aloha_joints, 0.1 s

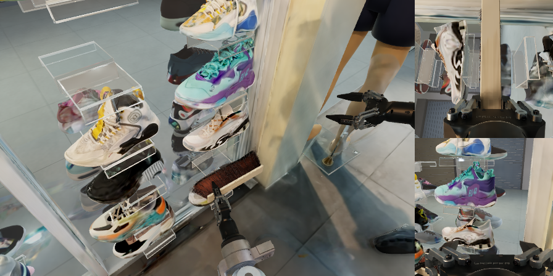R joints -97 62 71 134 40 -34 -24, 418 -324 748, 92 28 -28, 29 -96 -1, 103. L joints 54 -74 16 -79 67 16 -20, 546 -36 494, 92 -40 -2, -3 -1 -100, 33. Camera 212 261 1159, 55 -45 -71, -63 -78 0
[0.943, -1.287, 0.272, -1.375, 1.175, 0.282, -0.347, 0.32, -1.687, 1.083, 1.239, 2.338, 0.704, -0.592, -0.427, 1.00]

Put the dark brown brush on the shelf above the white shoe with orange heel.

[0.906, -1.384, 0.298, -1.187, 1.189, 0.267, -0.435, 0.00, -1.687, 1.083, 1.239, 2.338, 0.704, -0.592, -0.427, 1.00]
